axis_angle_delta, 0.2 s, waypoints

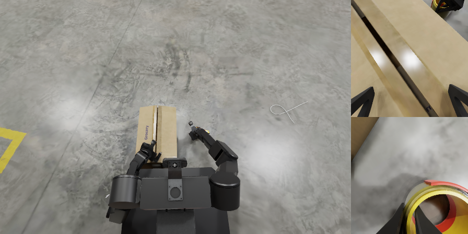R 505 -151 59, 37 23 -90, 53 -85 0, 13. L 326 134 221, 54 -38 -75, -58 -81 -1, 99. Camera -89 4 1489, 46 -1 -89, -2 -100 0

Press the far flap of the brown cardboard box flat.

right position: 0.2 0.2 2.1; rotation: 0.88 -0.48 -0.07 1.3; gripper: 0.0
left position: -0.7 -0.4 -2.3; rotation: 0.26 0.96 -0.02 1.7; gripper: 9.9
